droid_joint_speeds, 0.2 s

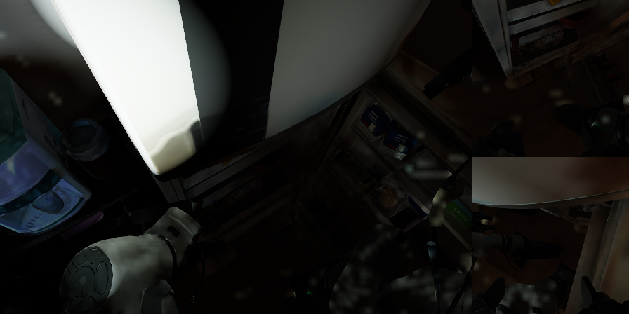R joints 32 -38 -52 -91 8 56 -33, 262 -417 469, -2 60 -80, 42 -72 -55, 89. L joints -3 -89 -13 -165 -31 90 2, 174 92 236, 20 -33 -92, -23 -93 28, 89. Camera 16 62 906, 46 -16 -87, -33 -95 0

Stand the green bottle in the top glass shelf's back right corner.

[1.24, 0.36, -1.34, 1.05, 0.16, -0.71, -0.10, 0.00, -0.07, 0.12, -0.41, -0.01, -0.47, 0.30, -0.23, 0.00]
